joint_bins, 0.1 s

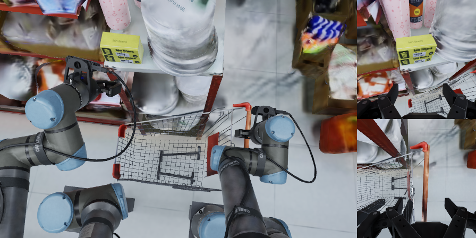R joints -89 -85 -145 -32 91 0, 352 -375 -122, 16 0 -99, 1 -100 0, 88. L joints -73 -56 -137 -40 74 21, 425 162 127, 65 -12 -75, -17 -99 1, 88. Camera 88 -114 893, 28 3 -96, 12 -99 0

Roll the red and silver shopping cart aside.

128 125 128 129 128 128 255 126 127 128 129 129 126 255
